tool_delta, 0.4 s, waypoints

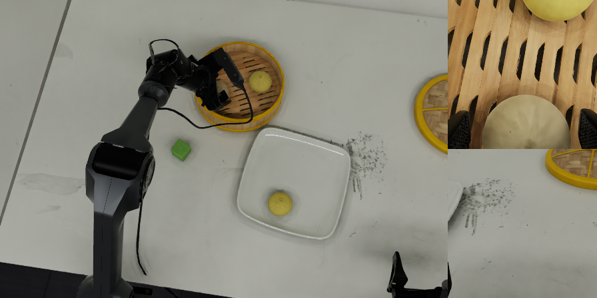R 387 899 108, 7 40 91, 100 -1 -7, 100. L -12 972 519, 44 87 23, 45 0 -89, 66. Camera 1024, 0 94 35, 100 0 0

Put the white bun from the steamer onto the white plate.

L497500502501500499499
